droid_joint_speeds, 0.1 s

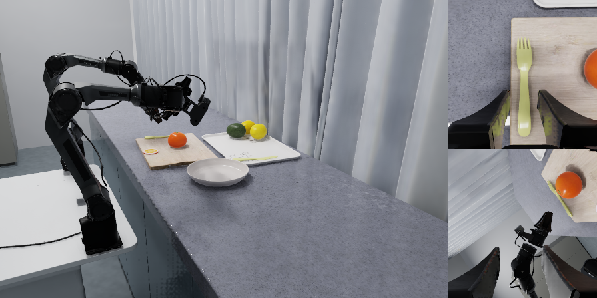R joints -3 76 -59 77 69 30, 297 -116 236, 38 89 -25, -58 2 -81, 45. L joints -19 81 -64 6 50 -19, 324 205 97, 50 -4 -86, -11 -99 -1, 33. Camera -110 -1232 480, 43 84 -33, 89 -46 0

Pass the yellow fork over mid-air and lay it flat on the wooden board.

done
